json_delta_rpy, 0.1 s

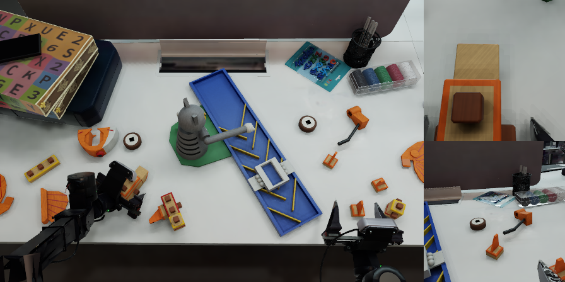R 246 -308 157, 100 -3 -4, -3 -100 -7, 88. L 345 244 16, 59 -39 -71, -55 -84 1, 77. Camera 5 1 938, 47 2 -88, 0 -100 -2

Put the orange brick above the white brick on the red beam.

{"left": {"position": {"x": 0.6, "y": 0.0, "z": 0.6}, "rotation": {"roll": 0.2, "pitch": -0.1, "yaw": -0.1}, "grip": 0.86}}
